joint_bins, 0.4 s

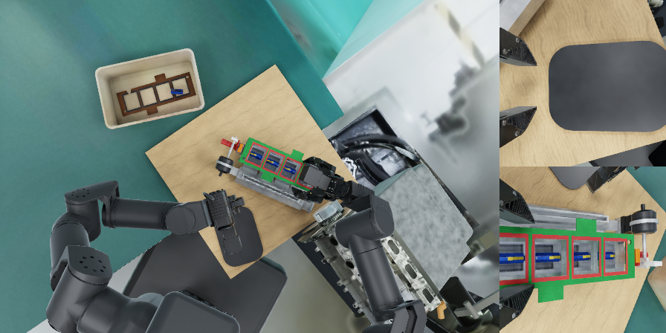R joints -59 -43 75 -91 -19 28 57, 466 -72 131, -6 51 -86, 99 11 -1, 78. L joints -18 34 -61 -118 -65 19 -92, 280 68 56, 4 -2 -100, -71 70 -4, 55. Camera 356 33 1532, 4 3 -100, 50 -87 0

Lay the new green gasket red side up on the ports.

130 131 129 133 129 125 126 159 123 123 118 136 121 137 124 128
